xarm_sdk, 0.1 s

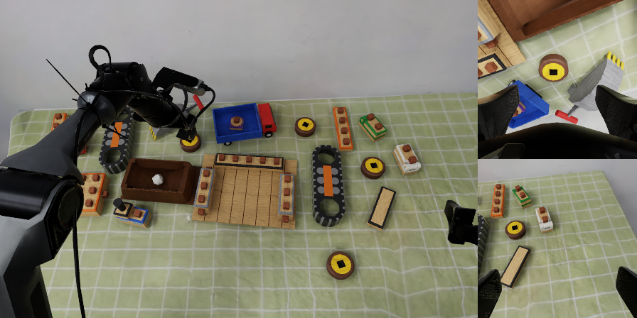R 234 -353 204, 77 -9 -63, -11 -99 0, 100. L 493 179 100, 28 -16 -95, 46 89 -1, 89. Camera 13 -3 711, 54 5 -84, 1 -100 -5
right.set_servo_cartesian([233.9, -352.5, 203.5, 179.7, -50.6, -6.3])
right.set_gripper_position(850)
left.set_servo_cartesian([493.0, 179.4, 99.5, -179.2, 18.9, 153.2])
left.set_gripper_position(755)

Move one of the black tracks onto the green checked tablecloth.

left.set_servo_cartesian([504.9, 227.3, 94.5, -180.1, 19.5, 161.2])
left.set_gripper_position(761)
